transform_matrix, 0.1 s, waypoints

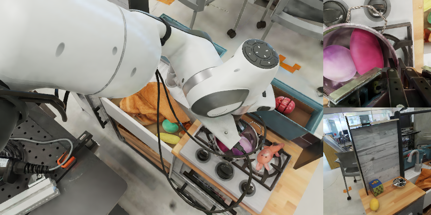R 649 -356 90, 1 0 -100, 10 99 0, 8. Camera 323 -401 766, 34 29 -90, 65 -76 0
matrix: -0.994 0.105 0.007 0.649 0.105 0.994 0.001 -0.356 -0.007 0.002 -1.000 0.090; gripper: 0.008

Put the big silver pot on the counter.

matrix: -0.995 0.104 0.002 0.646 0.104 0.995 0.003 -0.356 -0.002 0.004 -1.000 0.090; gripper: 0.000
